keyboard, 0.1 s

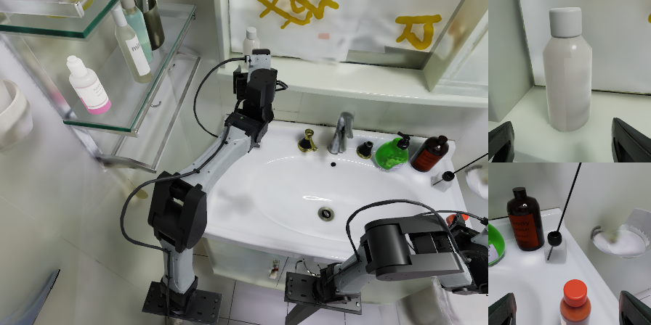R 599 714 298, 48 22 85, 87 1 -50, 69. L 19 499 663, -11 4 99, 99 3 10, 67. Camera 881, -1 82 57, 100 1 0

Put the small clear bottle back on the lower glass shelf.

-
